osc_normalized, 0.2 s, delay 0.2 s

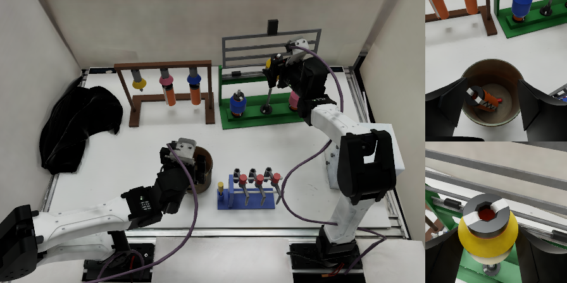R 542 -174 240, 90 43 -11, 43 -90 1, 60. L 239 90 189, 95 -24 -21, -24 -97 1, 68. Camera -178 14 954, 52 1 -85, 0 -100 -2

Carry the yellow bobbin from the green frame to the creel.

[-0.066, 0.153, -0.008, -0.007, -0.015, 0.055, -0.15, 0.000, 0.000, 0.000, 0.000, 0.000, 0.000, -0.62]
